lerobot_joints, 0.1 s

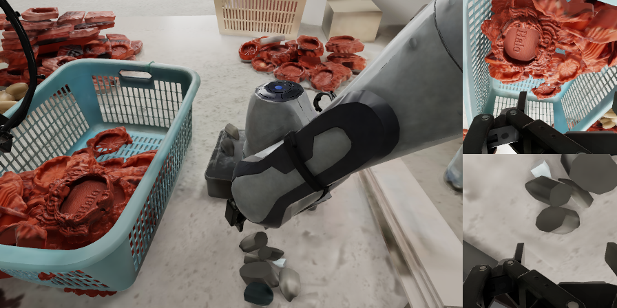R joints 36 7 -4 -142 -1 154 6, 423 -43 97, 8 2 -100, -43 90 -1, 85. L joints 3 -63 8 -160 5 125 4, 344 366 390, 47 1 -88, -2 100 0, 88. Camera -4 36 672, 75 -4 -66, -5 -100 0
{"right_j1.pos": 35.5, "right_j2.pos": 6.7, "right_j3.pos": -3.7, "right_j4.pos": -142.1, "right_j5.pos": -1.2, "right_j6.pos": 153.6, "right_j7.pos": 6.3, "right_grip.pos": 96, "left_j1.pos": 2.8, "left_j2.pos": -63.4, "left_j3.pos": 7.6, "left_j4.pos": -160.3, "left_j5.pos": 4.8, "left_j6.pos": 125.2, "left_j7.pos": 4.2, "left_grip.pos": 100}

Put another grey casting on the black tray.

{"right_j1.pos": 34.7, "right_j2.pos": 9.1, "right_j3.pos": -2.9, "right_j4.pos": -138.9, "right_j5.pos": 1.5, "right_j6.pos": 149.4, "right_j7.pos": 0.7, "right_grip.pos": 96, "left_j1.pos": 2.8, "left_j2.pos": -63.4, "left_j3.pos": 7.6, "left_j4.pos": -160.3, "left_j5.pos": 4.8, "left_j6.pos": 125.2, "left_j7.pos": 4.2, "left_grip.pos": 100}
